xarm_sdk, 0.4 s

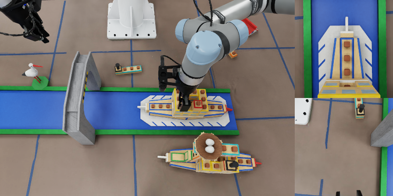R 283 -344 196, -2 26 -96, 100 8 0, 29. L 550 169 130, 1 1 -100, -100 8 0, 78. Camera 845 -9 791, -42 7 -91, 8 100 5
right.set_servo_cartesian([283.0, -343.6, 196.4, 179.7, -15.3, 94.9])
right.set_gripper_position(285)
left.set_servo_cartesian([549.7, 169.1, 130.2, -179.7, 0.3, -94.7])
left.set_gripper_position(755)

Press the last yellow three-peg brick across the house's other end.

right.set_servo_cartesian([272.3, -330.6, 193.2, 179.8, -15.2, 94.9])
right.set_gripper_position(560)
left.set_servo_cartesian([548.8, 172.0, 126.6, -179.8, 0.8, -94.7])
left.set_gripper_position(850)
